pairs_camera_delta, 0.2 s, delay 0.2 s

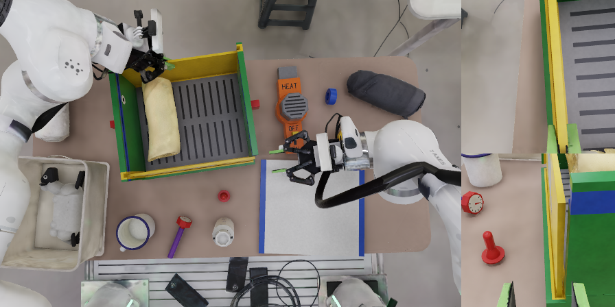R 116 22 721, -92 13 37, -12 -99 6, 45. L -159 -229 707, 56 -2 83, 15 98 -8, 7. Camera 845, -1 -6 -100

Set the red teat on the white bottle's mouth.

R: position x=-21 y=+46 z=+12 rotation rx=+0.6 ry=+6.8 rz=+0.4 grip=-7 | L: position x=+0 y=+0 z=+3 rotation rx=-0.1 ry=+0.0 rz=+0.0 grip=-7
